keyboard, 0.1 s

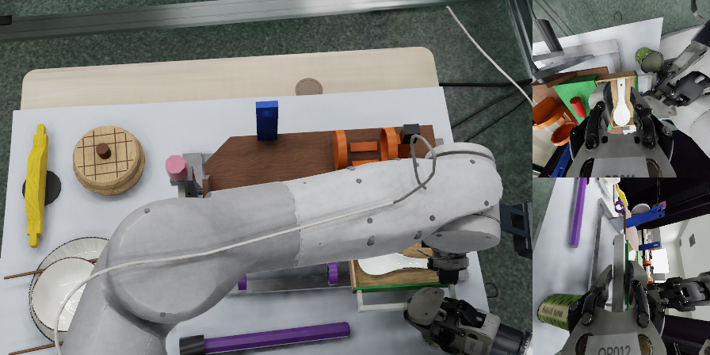R 203 871 154, -87 23 44, -3 -91 42, 22. L 248 847 218, 20 98 -2, -5 -1 -100, 29. Camera 1014, 0 93 37, 100 0 0

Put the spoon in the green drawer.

R> x22 L> a3 r10 s2 l1
